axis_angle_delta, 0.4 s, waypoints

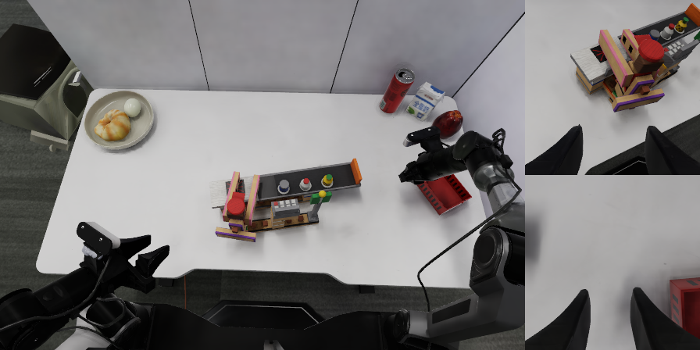R 363 -352 109, 22 15 -96, 41 -91 -5, 25. L 122 212 261, 60 -48 -64, -43 -87 25, 40. Camera 2 0 859, 42 3 -91, 4 -100 -1

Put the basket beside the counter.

right position: -3.9 -9.5 -3.8; rotation: -0.08 -0.80 0.59 7.0; gripper: 2.4
left position: 0.0 0.0 0.0; rotation: 0.46 0.52 0.72 0.1; gripper: 4.0
